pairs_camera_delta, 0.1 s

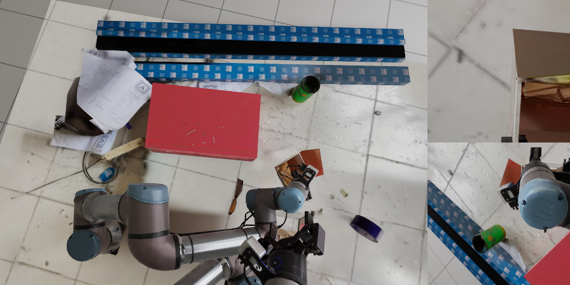R 183 184 594, 31 -49 82, -73 43 53, 87. L 384 165 1058, 46 -7 88, -44 -89 16, 5. Camera 1211, 0 -18 -98

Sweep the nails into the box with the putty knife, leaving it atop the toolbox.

R: position x=+0 y=+0 z=+0 | L: position x=+1 y=-8 z=-26 rotation rx=+0.0 ry=+0.5 rz=-0.1 grip=-5
